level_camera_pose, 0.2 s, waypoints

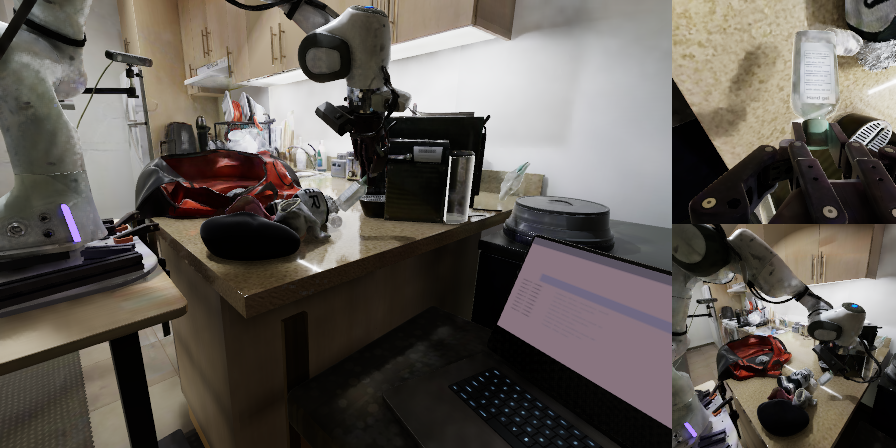R 79 102 800, 5 93 36, -39 -31 87, 25. Camera 247, 0 27 96, 100 0 0
R520526450505593536461469587025

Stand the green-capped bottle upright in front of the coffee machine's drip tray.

R521522454515586549439469573000
